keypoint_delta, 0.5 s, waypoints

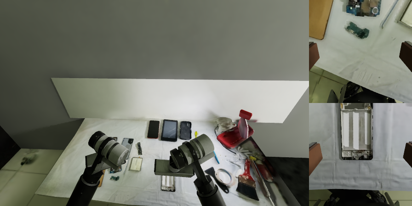R 70 651 338, 3 94 34, 100 0 -8, 74. L -209 661 363, -7 98 20, 94 0 34, 74. Base. Camera 785, -1 60 80, 100 1 0

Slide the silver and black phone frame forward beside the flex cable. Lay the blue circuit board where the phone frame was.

R500500500 L500500500 B517503500
